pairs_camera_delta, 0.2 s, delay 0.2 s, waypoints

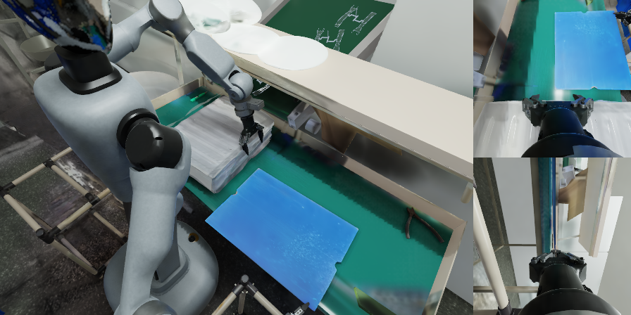R 222 468 789, 81 -42 40, 2 -67 -74, 2. L 84 -38 1104, 26 79 56, -63 57 -52, 102. Camera 912, 1 -67 -75

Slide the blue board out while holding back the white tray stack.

R: position x=+2 y=+1 z=-3 rotation rx=-0.1 ry=+0.2 rz=+0.2 grip=-2 | L: position x=+0 y=+0 z=-1 rotation rx=+0.1 ry=+0.2 rz=+0.1
